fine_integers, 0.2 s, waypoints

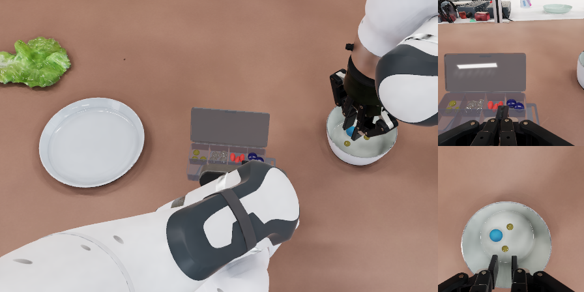R 516 -195 61, -1 0 -100, -81 -59 0, 21. L 447 -14 31, 87 -5 -50, -5 -100 0, 1. Camera -3 -6 854, 51 4 -86, 5 -100 -2
51587,-19486,6146,-28026,14182,145,2070,44684,-1411,3076,26940,-698,15633,129

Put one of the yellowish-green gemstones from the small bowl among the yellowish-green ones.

51764,-19405,5496,-28044,14174,81,2112,44668,-1425,3067,26933,-695,15657,0
